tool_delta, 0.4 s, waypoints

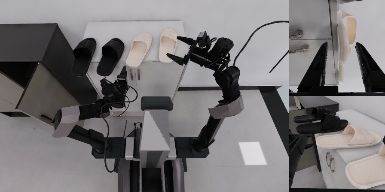R 129 448 471, -88 -6 48, 48 0 88, 106. L -97 593 452, 12 0 99, 0 -100 0, 40. Camera 1080, 0 89 46, 100 0 0

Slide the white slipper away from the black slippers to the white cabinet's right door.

L467499548500517500499
